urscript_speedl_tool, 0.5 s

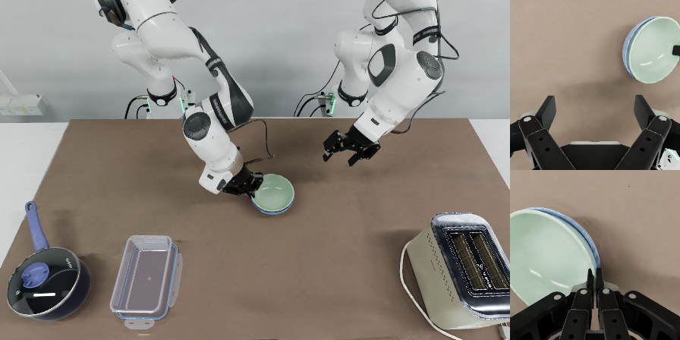R -4 826 504, 35 93 4, -93 36 -8, 5. L 242 706 542, -36 93 -2, -93 -36 -7, 84. Camera 888, 1 81 59, 100 -1 0

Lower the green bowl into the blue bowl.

speedl(in_tool([0.001, -0.001, 0.001, 0.00, 0.00, 0.00]), a=5) # right
rq_move(254) # right
speedl(in_tool([0.000, 0.000, 0.000, 0.00, 0.00, 0.00]), a=5) # left
rq_move(12) # left
